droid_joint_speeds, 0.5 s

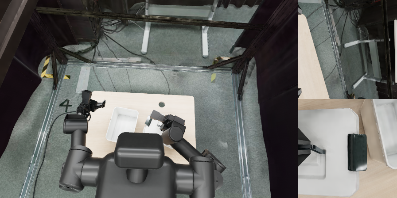R joints -7 -27 46 -123 59 75 86, 301 -106 177, 6 25 -97, 94 -33 -3, 9. L joints 9 16 13 -114 0 45 -30, 464 329 211, 78 -21 -58, -27 -96 -2, 107. Camera -14 -37 1379, 39 3 -92, 7 -100 0

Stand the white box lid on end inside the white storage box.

[0.12, 0.19, -0.18, -0.22, -0.18, -0.17, -0.09, 1.00, 0.02, 0.12, -0.02, 0.03, 0.18, -0.02, 0.10, 0.00]
